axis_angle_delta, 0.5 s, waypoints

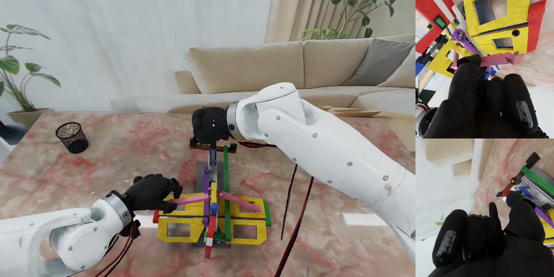R 531 -31 257, 40 -15 -90, -34 -94 1, 29, tips -2 -136 190, 8 -167 186, -26 -133 97, -14 -131 88, 7 -125 77. L 378 61 150, -6 -70 -71, 100 -5 -4, 11, tips -34 140 189, -30 144 180, -41 124 94, -31 126 85, -12 122 85. Camera 96 -12 689, 68 -1 -73, 0 -100 1

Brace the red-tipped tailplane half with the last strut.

right position: 0.0 0.0 0.0; rotation: 0.06 -0.75 -0.66 0.1; gripper: 3.2; thumb: 0.0 0.0 0.0; index: 0.0 0.0 0.0; ring: 0.0 0.0 0.0
left position: 0.2 -0.3 -1.6; rotation: -1.00 0.06 0.06 8.0; gripper: 0.0; thumb: -0.1 0.0 0.0; index: 0.0 0.1 0.0; ring: 0.0 0.0 0.0; little: 0.0 0.0 0.0
